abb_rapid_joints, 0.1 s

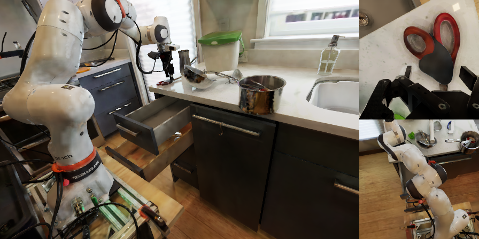R joints 25 38 -8 -77 6 115 43, 691 232 29, -1 -1 -100, 46 89 -1, 81. Camera -87 -569 366, 62 61 -50, 64 -76 -13
MoveAbsJ [24.6,38.4,-8.3,-77.2,5.6,115.2,42.6], vmax, fine, tool0;
g_MoveTo 80.6;

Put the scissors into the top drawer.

MoveAbsJ [24.3,40.5,-8.1,-75.8,5.8,115.9,42.1], vmax, fine, tool0;
g_MoveTo 80.8;
